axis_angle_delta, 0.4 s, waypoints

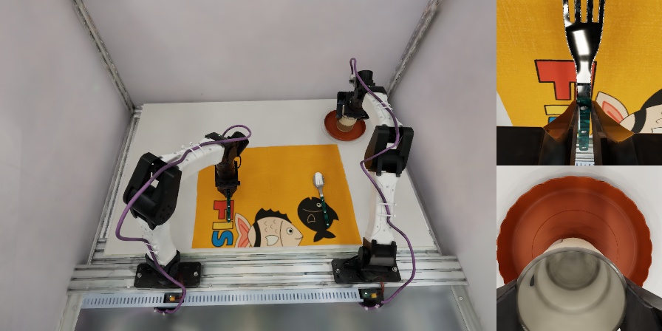R 598 -367 70, 57 -7 -82, -11 -99 1, 73. L 256 122 69, 10 1 -100, 4 -100 -1, 12. Camera -190 50 916, 55 0 -83, -2 -100 -1

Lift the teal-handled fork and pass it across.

right position: 0.6 0.0 -0.4; rotation: 0.06 -0.99 0.14 2.2; gripper: 6.8
left position: 0.0 -0.2 -0.2; rotation: 0.17 0.37 -0.91 0.7; gripper: 0.0
